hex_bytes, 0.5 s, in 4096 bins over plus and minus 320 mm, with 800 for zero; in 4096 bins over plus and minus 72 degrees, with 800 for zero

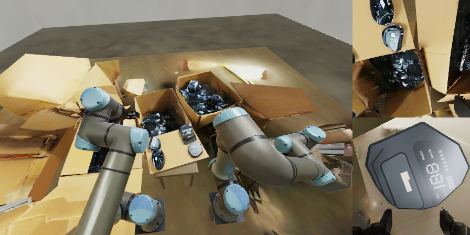R 610 844 360, 0 100 0, 57 0 82, 66. L -274 543 476, -4 87 48, -100 0 -8, 87. Camera 1306, -2 75 66, 100 3 0

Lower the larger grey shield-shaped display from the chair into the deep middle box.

8007FE8308008008003FC800800800800800800000
